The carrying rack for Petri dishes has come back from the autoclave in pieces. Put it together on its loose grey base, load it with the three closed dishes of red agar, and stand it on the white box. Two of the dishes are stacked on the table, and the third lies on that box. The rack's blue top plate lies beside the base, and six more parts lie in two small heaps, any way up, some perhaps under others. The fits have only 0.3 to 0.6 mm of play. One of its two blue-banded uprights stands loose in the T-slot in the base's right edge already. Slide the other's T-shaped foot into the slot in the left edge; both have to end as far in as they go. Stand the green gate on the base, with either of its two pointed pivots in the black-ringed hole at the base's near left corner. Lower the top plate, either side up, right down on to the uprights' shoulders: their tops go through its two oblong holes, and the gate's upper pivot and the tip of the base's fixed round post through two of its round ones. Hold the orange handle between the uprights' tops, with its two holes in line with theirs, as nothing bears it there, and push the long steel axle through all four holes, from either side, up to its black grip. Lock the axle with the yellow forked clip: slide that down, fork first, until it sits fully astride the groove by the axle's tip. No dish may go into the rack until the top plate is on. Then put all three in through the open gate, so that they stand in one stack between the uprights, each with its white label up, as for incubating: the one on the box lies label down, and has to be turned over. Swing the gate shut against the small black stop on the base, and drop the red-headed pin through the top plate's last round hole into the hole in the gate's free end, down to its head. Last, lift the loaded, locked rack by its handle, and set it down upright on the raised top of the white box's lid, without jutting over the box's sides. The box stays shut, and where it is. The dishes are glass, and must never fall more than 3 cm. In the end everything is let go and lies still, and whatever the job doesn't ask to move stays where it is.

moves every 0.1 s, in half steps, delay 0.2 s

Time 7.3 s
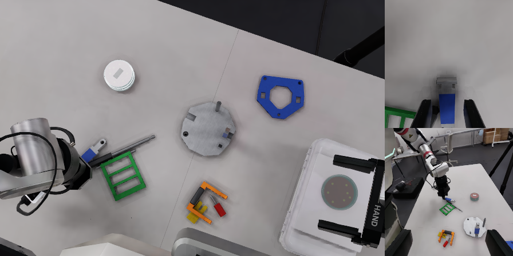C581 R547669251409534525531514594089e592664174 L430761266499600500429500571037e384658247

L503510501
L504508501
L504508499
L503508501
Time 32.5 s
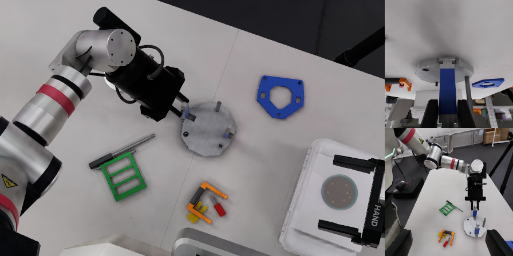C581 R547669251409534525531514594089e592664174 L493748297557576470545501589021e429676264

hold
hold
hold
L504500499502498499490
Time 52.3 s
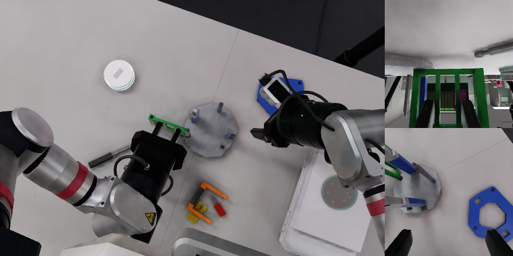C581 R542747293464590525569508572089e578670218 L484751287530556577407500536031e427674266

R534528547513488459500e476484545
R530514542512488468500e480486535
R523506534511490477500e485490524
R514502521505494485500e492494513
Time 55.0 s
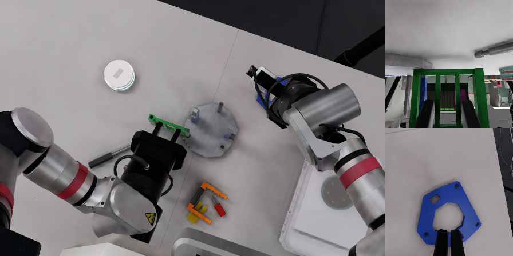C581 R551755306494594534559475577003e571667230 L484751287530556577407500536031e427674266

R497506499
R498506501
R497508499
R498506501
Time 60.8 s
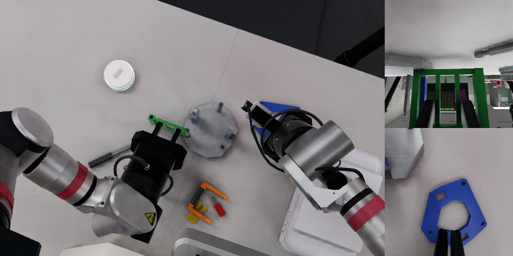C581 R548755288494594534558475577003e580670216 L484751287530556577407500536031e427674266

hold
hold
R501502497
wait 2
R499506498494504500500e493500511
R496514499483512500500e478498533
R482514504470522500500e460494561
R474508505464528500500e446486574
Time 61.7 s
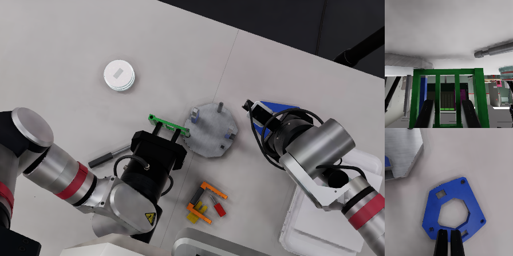C581 R548757287496596528562480576003e578669220 L484751287530556577407500536031e427674266

R470496504465528498500e441480574
R473488501471524495500e447480561
R480486503482514498500e465484540
R491492503494504500500e484492516
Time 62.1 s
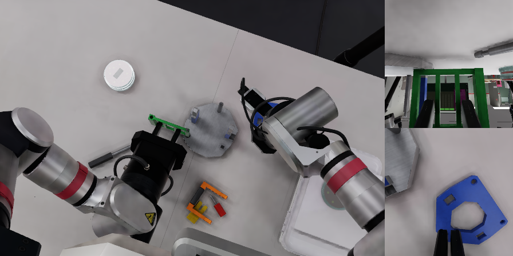C581 R543757286500600503576498565003e569667231 L484751287530556577407500536031e427674266

R497498503
hold
hold
hold
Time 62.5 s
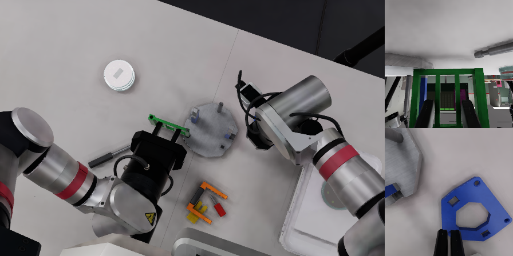C581 R542757286501600500578500563003e566665235 L484751287530556577407500536031e427674266

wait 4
R501498502500500500536
R501500502500500500536
R500500500500500500523
R500500500500500500505
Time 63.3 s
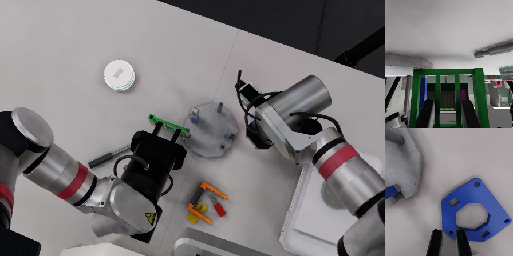C581 R542757286500600500577500563034e566665235 L484751287530556577407500536031e427674266

hold
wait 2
R500502500
R500504500
R498506501
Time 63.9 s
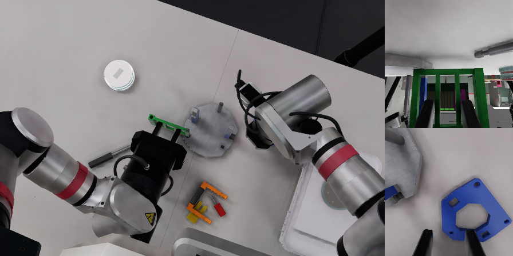C581 R542757286500600500578500563038e566665235 L484751287530556577407500536031e427674266

R500506500
R499506498
R499508498
R499508498
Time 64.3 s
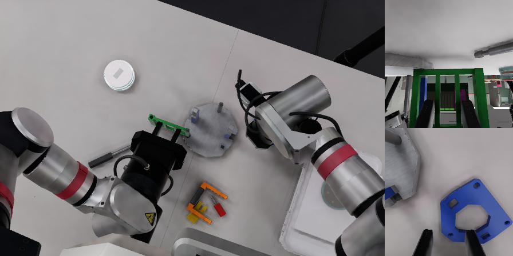C581 R542757287500600500578500563038e565666235 L484751287530556577407500536031e427674266

R499508498
R499510496
R499508496
R501508496
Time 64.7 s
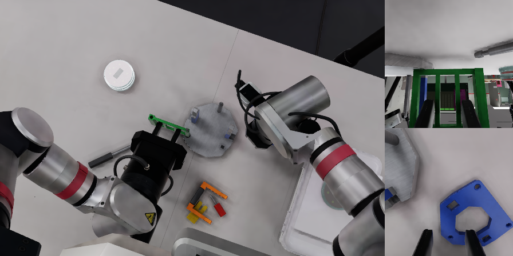C581 R541759287500600500578500563038e564666235 L484751287530556577407500536031e427674266

R501510497
R501510497
R499508496
R499508496
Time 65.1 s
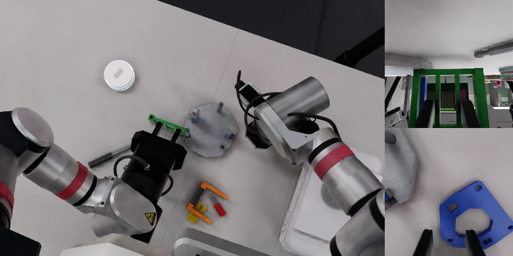C581 R542760287500600500578500563038e563666235 L484751287530556577407500536031e427674266

R499508496
R501508496
R499510496
R499510496
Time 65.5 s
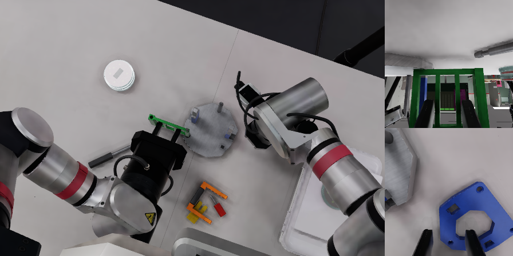C581 R541761287500600500578500563038e563667235 L484751287530556577407500536031e427674266

R499508496
R501508496
R501510496
R499510496
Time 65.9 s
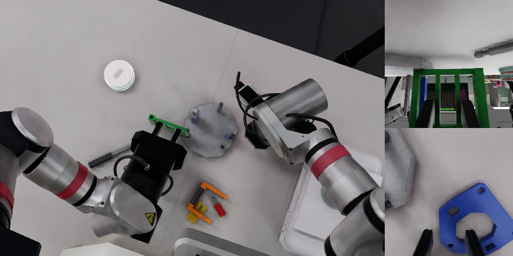C581 R541762287500600500578500563038e561667235 L484751287530556577407500536031e427674266

R499508496
R499508496
R501508496
R499508496
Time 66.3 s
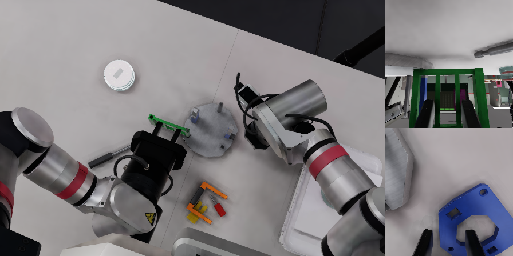C581 R542763287500600500578499563038e560667235 L484751287530556577407500536031e427674266

R499510496
R499510496
R499508496
R499508496
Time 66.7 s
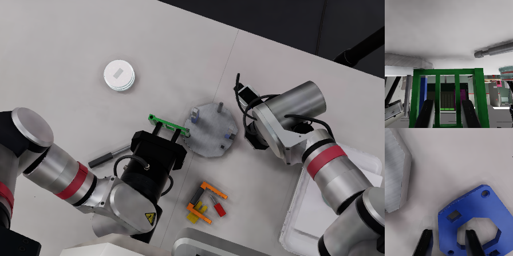C581 R542765287500600500578500563038e559668236 L484751287530556577407500536031e427674266

R499508496
R499506498
R499504498
hold
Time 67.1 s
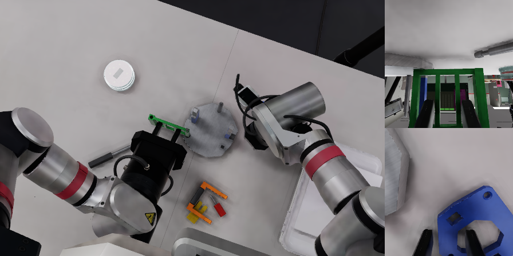C581 R541766287500600500578500563038e558668236 L484751287530556577407500536031e427674266

hold
hold
R499502498501500502462
R499502498501500502462
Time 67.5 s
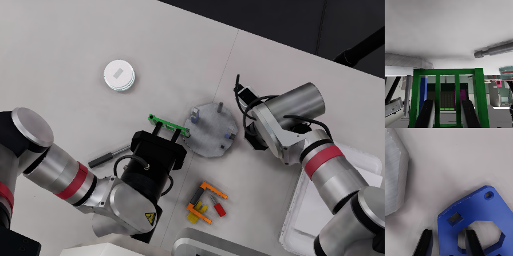C581 R541766287500600500578500563038e558668236 L484751287530556577407500536031e427674266

R501502497500500500476
R501502497500500500478
R501500497500500500478
R501500497500500500478
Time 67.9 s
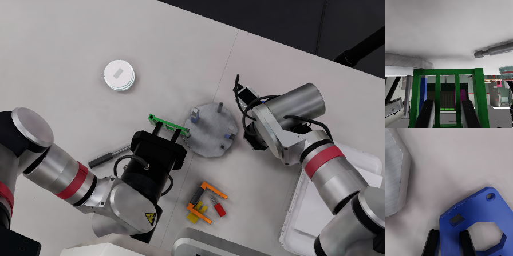C581 R541766287500600500577500563023e558668236 L484751287530556577407500536031e427674266

hold
hold
R502490499
R502480499
R493452505500492500490
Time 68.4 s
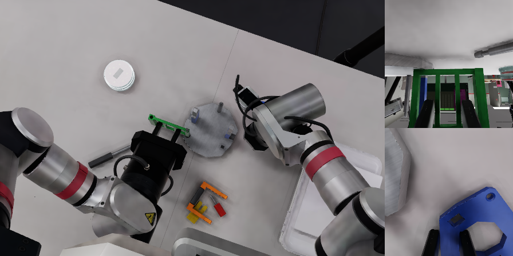C581 R541766286500600500578500563023e560668235 L484751287530556577407500536031e427674266

R487428507500482500490
R481428513503472501490
R479442512503468501490
R478448510500468500490
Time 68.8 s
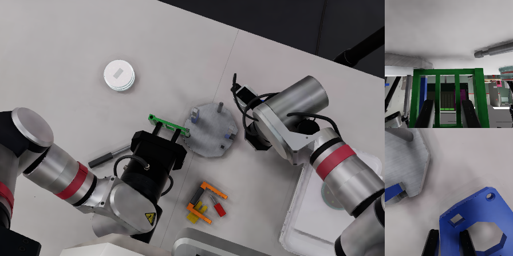C581 R540754286500600499570501572023e566665235 L484751287530556577407500536031e427674266

R478448510502468499490
R478450510503466501490
R478452510501466502490e511462524
R479452512502468499490e508456529
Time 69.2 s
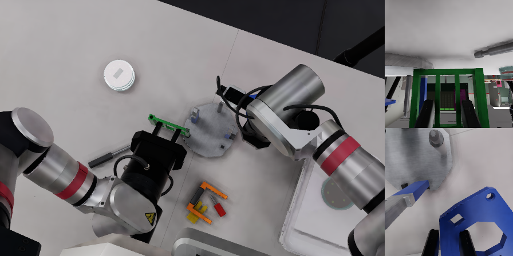C581 R535744287500600499550501587023e569660238 L484751287530556577407500536031e427674266

R479450514504466499490
R478450510502466499490
R478450510500466500490
R486470507500480500490
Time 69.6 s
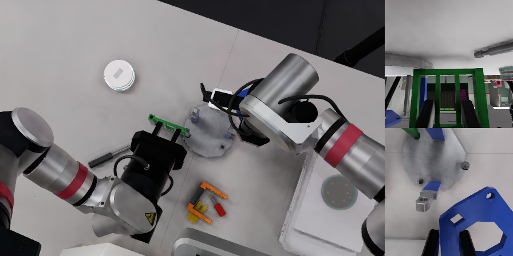C581 R531735288500600499528500596023e570654242 L484751287530556577407500536031e427674266

R496488506e503480509
R499496503e505486507
R500494506
R499496503
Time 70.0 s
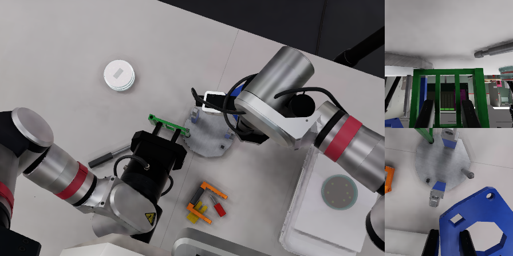C581 R529732289500600499519501598023e570650244 L484751287530556577407500536031e427674266

R499496503
hold
hold
R499498503503464501490
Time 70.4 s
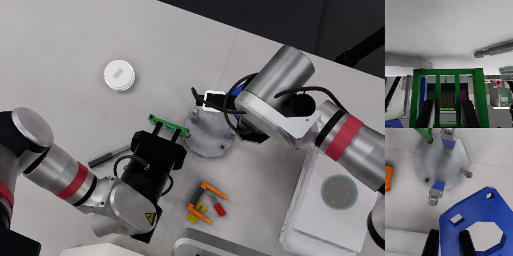C581 R529731289500600499519501598023e570650244 L484751287530556577407500536031e427674266

R498500501501426502490
R500500500500418500490
R503500501502418499490
R502500499502416499490e502472512
R500500500500416500490e500472513
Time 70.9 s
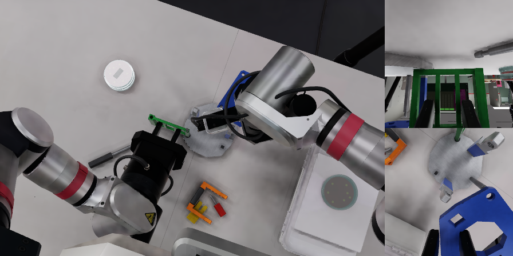C581 R529731289500600500460500592023e571647245 L484751287530556577407500536031e427674266

R503498503499416498490
R503500501500418500490
R500500500500418500490
R500500500502418499490
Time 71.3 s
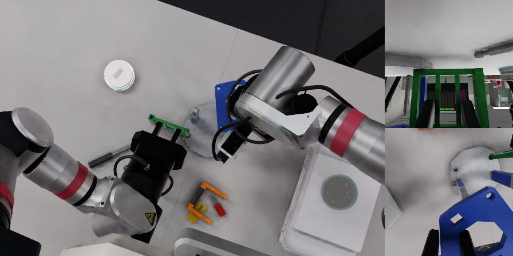C581 R529731289499600500413500549023e571643247 L484751287530556577407500536031e427674266

R498498501502416499490
R500498500500416500490
R500500500500454500490
R503500501500492500490
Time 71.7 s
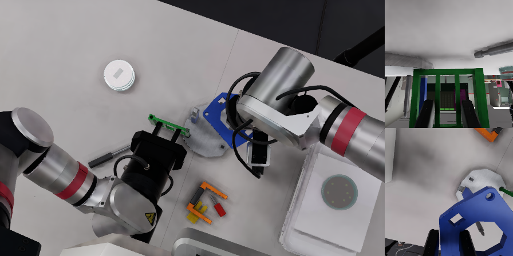C581 R528731289499600500401499486023e571642247 L484751287530556577407500536031e427674266

hold
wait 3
R487502505500492500490e489506504
R455506512500476500490e463522509
R430508512500464500490e441532513
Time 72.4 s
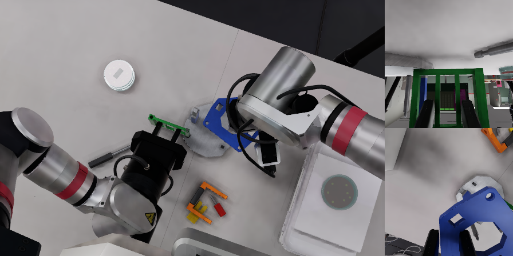C581 R528731290500600500402500481023e569643248 L484751287530556577407500536031e427674266

R440508504498470501490e450528509
R474506499498488501490e475514502
R495504498
hold
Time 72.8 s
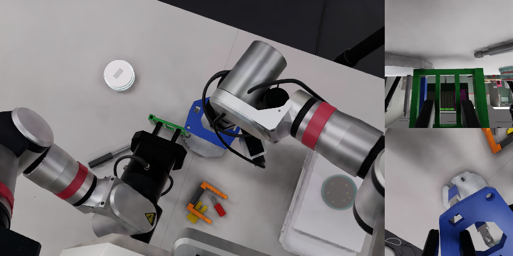C581 R517732292499600500407499462023e562646250 L484751287530556577407500536031e427674266

hold
R499502496
R499502496
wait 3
R500504500
R501506502
R499506504
R499506503
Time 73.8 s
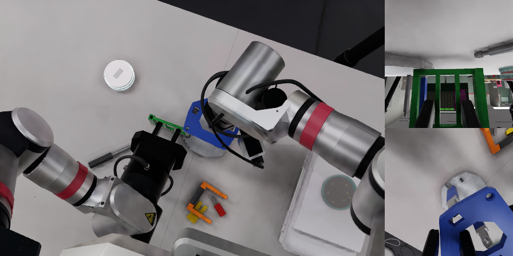C581 R517733291499600500407499462023e561647250 L484751287530556577407500536031e427674266

R499506503
R501506502
R501504502e496490506
R501506502e496490506
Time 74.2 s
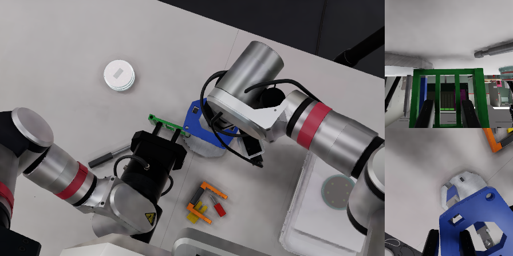C581 R517734292499600500407499462023e560647250 L484751287530556577407500536031e427674266

R502502506
R501502502
R499502503
R501504502
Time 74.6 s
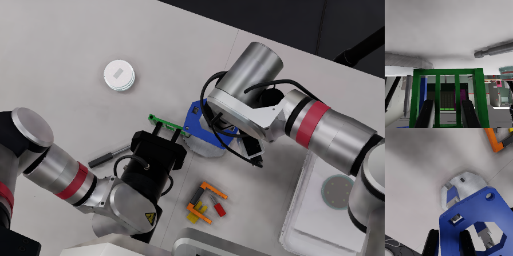C581 R517735292499600500407499462023e560646250 L484751287530556577407500536031e427674266

R501504502
R501506502
R500506500
R500506500
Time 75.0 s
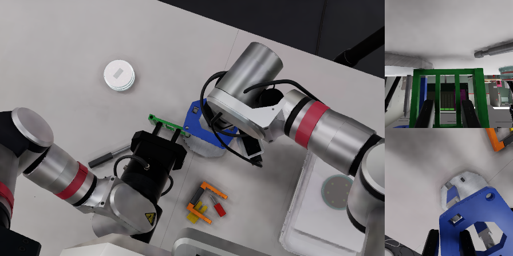C581 R517736292499600500407499462023e559647250 L484751287530556577407500536031e427674266

R501506502
R501506502
R502506499
R500504500
